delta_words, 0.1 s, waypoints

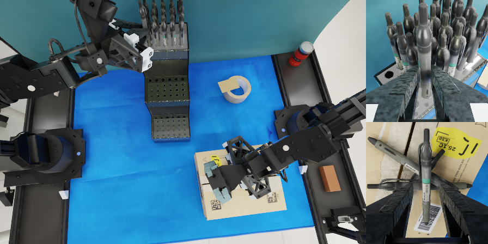R 149 590 33, -13 99 -6, -41 0 91, 26. L -89 378 335, 56 35 75, 80 1 -61, 8. Camera 779, 0 96 29, 100 0 0

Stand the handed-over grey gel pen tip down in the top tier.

R left 6 down 8 near 2 tipright 1 open 1 L right 1 down 8 tipaway 0 close 8
